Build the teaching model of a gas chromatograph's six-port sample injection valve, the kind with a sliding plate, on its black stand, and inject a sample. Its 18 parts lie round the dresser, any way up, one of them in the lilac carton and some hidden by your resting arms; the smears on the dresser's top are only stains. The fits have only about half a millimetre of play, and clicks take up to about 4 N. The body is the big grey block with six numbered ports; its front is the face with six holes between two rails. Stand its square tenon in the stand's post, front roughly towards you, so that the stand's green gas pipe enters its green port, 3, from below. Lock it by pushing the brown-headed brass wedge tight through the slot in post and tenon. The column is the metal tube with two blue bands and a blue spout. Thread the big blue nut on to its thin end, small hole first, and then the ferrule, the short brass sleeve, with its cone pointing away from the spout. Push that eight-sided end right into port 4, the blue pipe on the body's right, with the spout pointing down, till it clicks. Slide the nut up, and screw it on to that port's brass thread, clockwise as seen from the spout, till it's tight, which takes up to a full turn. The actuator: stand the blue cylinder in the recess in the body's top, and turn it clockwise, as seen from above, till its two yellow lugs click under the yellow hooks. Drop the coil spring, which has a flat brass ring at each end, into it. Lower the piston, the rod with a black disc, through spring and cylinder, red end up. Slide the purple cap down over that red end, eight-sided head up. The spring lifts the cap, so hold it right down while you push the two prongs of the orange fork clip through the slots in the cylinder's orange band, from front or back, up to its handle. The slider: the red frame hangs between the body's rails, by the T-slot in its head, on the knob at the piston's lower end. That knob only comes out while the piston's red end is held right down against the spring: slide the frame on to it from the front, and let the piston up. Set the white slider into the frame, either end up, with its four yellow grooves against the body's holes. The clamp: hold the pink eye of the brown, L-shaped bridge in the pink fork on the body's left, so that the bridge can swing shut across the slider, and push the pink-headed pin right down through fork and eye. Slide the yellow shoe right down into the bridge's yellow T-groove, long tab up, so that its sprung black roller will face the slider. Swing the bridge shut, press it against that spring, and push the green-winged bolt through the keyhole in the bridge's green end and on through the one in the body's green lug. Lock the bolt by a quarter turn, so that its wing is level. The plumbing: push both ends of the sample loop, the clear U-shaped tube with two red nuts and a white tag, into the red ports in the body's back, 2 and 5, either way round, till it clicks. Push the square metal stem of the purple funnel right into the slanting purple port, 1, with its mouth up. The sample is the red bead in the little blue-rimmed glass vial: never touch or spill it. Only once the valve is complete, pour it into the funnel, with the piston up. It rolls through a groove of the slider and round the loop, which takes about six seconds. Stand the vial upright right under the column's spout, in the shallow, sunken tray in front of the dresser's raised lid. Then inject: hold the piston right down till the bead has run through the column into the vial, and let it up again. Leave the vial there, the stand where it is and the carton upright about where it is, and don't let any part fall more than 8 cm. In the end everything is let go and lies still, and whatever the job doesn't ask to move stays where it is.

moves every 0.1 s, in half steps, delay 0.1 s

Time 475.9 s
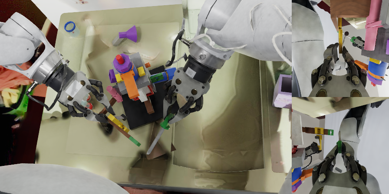C566 R472667296443552436579513440010e542586286 L443660298565555447564500577010e361564302

L500508500
L499506502
L500504503
hold
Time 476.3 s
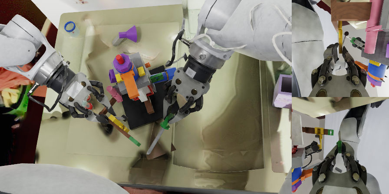C566 R472667296443552436579513440010e542586286 L443661298565554447563500578010e361565303

L503502500
L501502496
L498502496
L497500498
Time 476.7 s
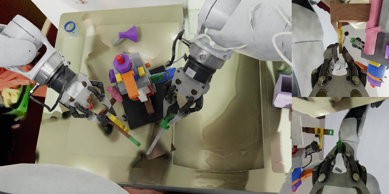C566 R472667296443552436579513440010e542586286 L444662298565554447563500578010e361565303

L496502502
L499506502
L502510501
L501508498
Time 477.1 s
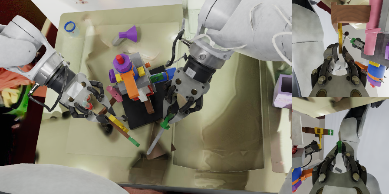C566 R472667296443552436579513440010e542586286 L443662298565554447563500578010e361566303

hold
hold
hold
L500508500
L500514500
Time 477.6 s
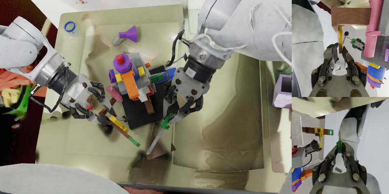C566 R472667296443552436579513440010e542586286 L443663298565554447563500578010e361567303

L500514500
L500512500
L502512501
L502512501
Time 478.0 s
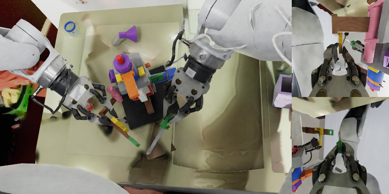C566 R472667296443552436579513440010e542586286 L443666298565554447563500578010e362568304

L500508500
L499504502
hold
hold
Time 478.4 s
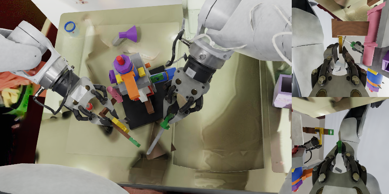C566 R472667296443552436579513440010e542586286 L443667298565554447563500578010e362569304

hold
L499502502503500500514
L499500502503500500512
L500500500500500500509
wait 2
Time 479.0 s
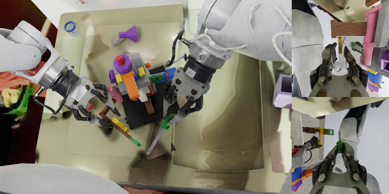C566 R472667296443552436579513440010e542586286 L443667299565555448563499578020e362569304

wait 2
L500498497
hold
L478480516
L455462534
L467474533
L489492515
hold
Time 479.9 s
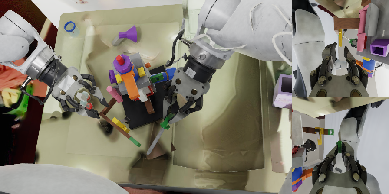C566 R472667296443552436579513440010e542586286 L438662303565554447563499578020e359566302

hold
R484486478498504513491 L495500496509502501480
R468472455493508527491 L490502493519504501480
R478478459492506521491 L493498493514504501490
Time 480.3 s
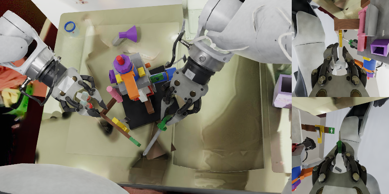C566 R470665294439548437577518438010e544586285 L437663303565557449564496577005e358565301

R479480460494506523491 L493498493514504501500
R468472455493508530491e527512480 L492502494522504501500
R478480462493506520491e518508486 L495498494514502501500
R479482460493506520491 L496498492514502501500
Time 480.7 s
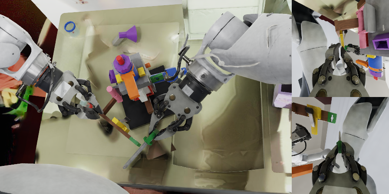C566 R464660286428533438570528434010e550589280 L436663302563563455566487574000e355561299

R471472452493510530491 L492502494522504501500
R479480460492506521491 L493500493514504501500
R480480466492508521491 L494504491514504501500
R473472463493514530491 L491512489522504501500
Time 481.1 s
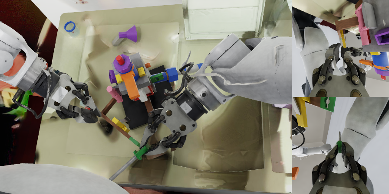C566 R459656278421518441561536429010e554593277 L435663301562569462568479570000e352559297

R474474457489518532491 L488518482523504502500e470502483
R479476465488520531491 L490524480523502502500e470506483
R485482477487524528491 L494530478524502500500
R487484483488526526491 L490536473523502502500
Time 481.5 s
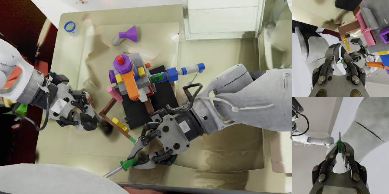C566 R454650272412496452542543420010e558600271 L433668299560576474570467564000e348559294

R491488491488528523491 L497538480520502502500
R495490496486528522491 L505538489519502501500
R497492498488530521491 L509530494513502502500
R495490496489530522491 L507522493509502501500
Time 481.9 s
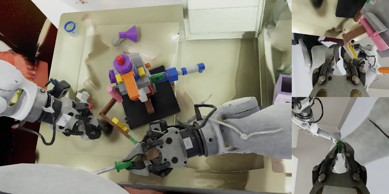C566 R453647271407477472517542411010e561607265 L432676297558580485571459557000e348562295

R495490496488528523491 L505510496e496512502
R495490496486528522491 L502504494e494508498
R497492498488528521491
R500492497488528521491
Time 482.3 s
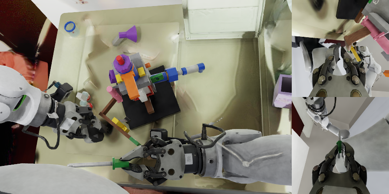C566 R452645272408461495490536407010e561614259 L433678296558581487572457555000e348564296

R506496499485530517491
R511498498484532515491
R517500500482534512491
R520502502483534507491
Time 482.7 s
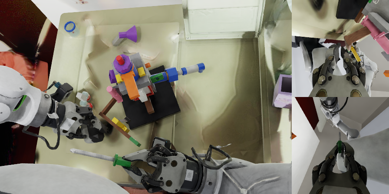C566 R453644273415451519465524410010e561620253 L433678296558581487572457555000e348564296

R526504504482532504491
R531506505480532503491
R534512507480534500491e515506445
R536516509480534498491e514506446
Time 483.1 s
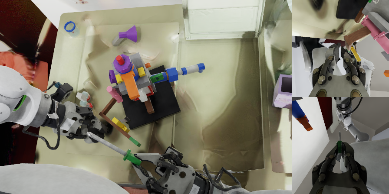C566 R459645275424453545443513419010e564622245 L433678296558581487572457555000e348564296

R538524513478532496491
R538526515478530496491
R540532519477530494491
R542534520477530494491
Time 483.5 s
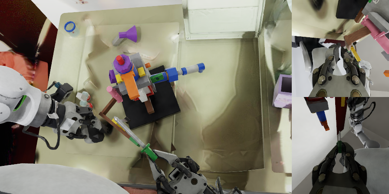C566 R467650278437464568426503433010e566623236 L433678296558581487572457555000e348564296

R544540522476530492491
R544542524476528492491e508498461
R541538522479524492491e507496463
R536532519481522492491
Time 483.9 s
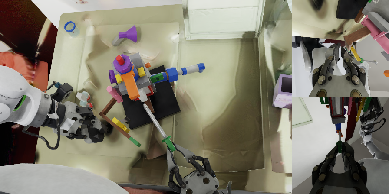C566 R476659284451480585414499450010e567622231 L433678296558581487572457555000e348564296

R527526514485518494491
R514512508491510499491
R513510507494508498491
R514514508492508497491
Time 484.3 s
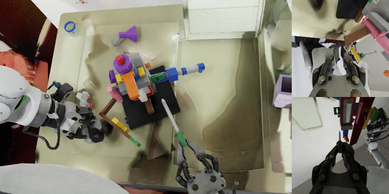C566 R480663286460489591408498460010e567622227 L433678296558581487572457555000e348564296

R514514508492508497491e501500481
R513510507494508498491e500500480
R512508504494508498491
R509510504494506498491
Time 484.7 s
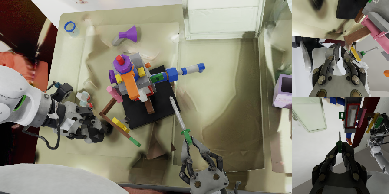C566 R483666288465494594406498465010e567622225 L433678296558581487572457555000e348564296

R510508507494506498491
R508508506496506499491
R503502502
hold
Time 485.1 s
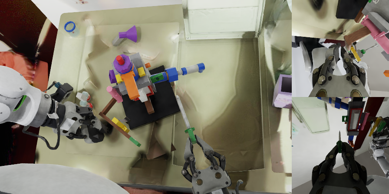C566 R485668289469498595405498469010e567622225 L433678296558581487572457555000e348564296

hold
hold
L504498508498500499500
L509496514494502498500
L516498512497488498500
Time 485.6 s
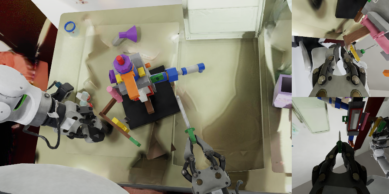C566 R485668289469498595405498469010e567623225 L434677296559580486571457556000e348564296

L521500505500474500500
L523502489498470499500
L524500490500470500500
L523500492500470500500
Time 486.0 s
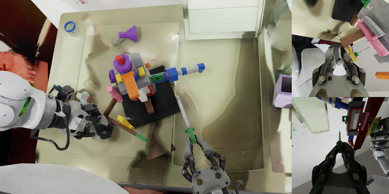C566 R485668289469498595405498469010e567623225 L438677298560580497560457568000e348567296

L525498493500470497500e492532501
L524500495498470499500e495536504
L525502496498468499500
L526500499498470499500
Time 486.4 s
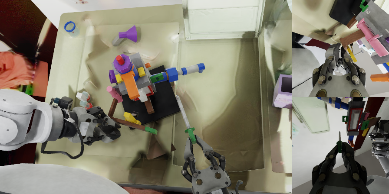C566 R485668289469498595405498469010e567623225 L442677298560579512542456579000e347572297

L524502498498470499500
L524500500498470499500
L524502500498470499500
L525500503500472500500
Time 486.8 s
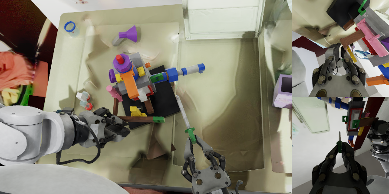C566 R485668289469498595405498469010e567623225 L447677300556579526522456587000e351578300

L523502502500472500500
L517500500498484499500e515530506
L514502498498488499500e510528503
L511502508501480498500
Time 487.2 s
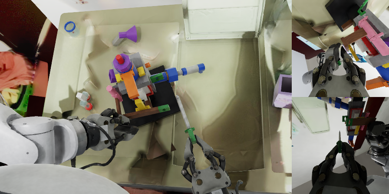C566 R485668289469498595405498469010e567623225 L450677301551579535507456590000e356585302

L515502506500480500500
L514502505500484500500
L513500507500484500500
L508502506500486500500
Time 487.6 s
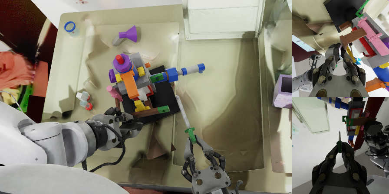C566 R485668289469498595405498469010e567623225 L452677302545578542494455589000e361589303

L511502505500488500500e507528497
L505502504e498524496
hold
hold
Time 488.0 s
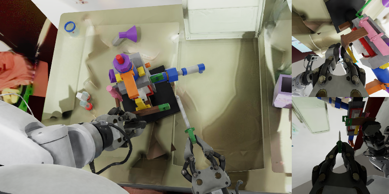C566 R485668289469498595405498469010e567623225 L454677303542578545488456589000e363593304

hold
hold
L500500507
L497500510
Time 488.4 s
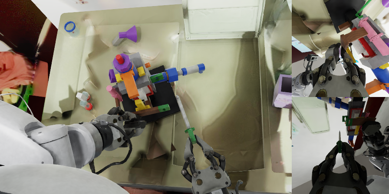C566 R485668289469498595405498469010e567623225 L453677303542579545488456589000e362593303

L497500510
L498500506e491506496
L499500504e492506497
hold
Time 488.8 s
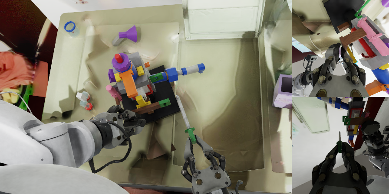C566 R485668289469498595405498469010e567623225 L453677304542579545488456589000e361593303

hold
L499500504
L499500504
hold
hold
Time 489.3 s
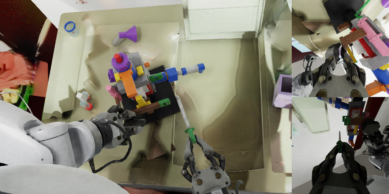C566 R485668289469498595405498469010e567623224 L453678304542579545488456589000e361594303

hold
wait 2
Re499500470
Re496502440
R507504497e501498486
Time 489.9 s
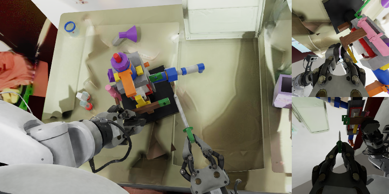C566 R484667290469497595405498468010e567623222 L453678304542579545488456589000e361594303

R508506496e500498483
Re503496512
R506504499e499498487
Re503496512
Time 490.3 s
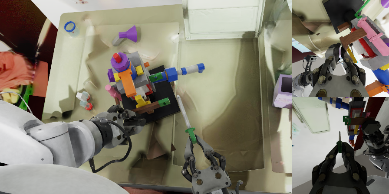C566 R485667289470498595405497469010e567623219 L453678304542579545488456589000e361594303

R506504499e499498487
Re503496512
R506504499e499498487
Re503496512
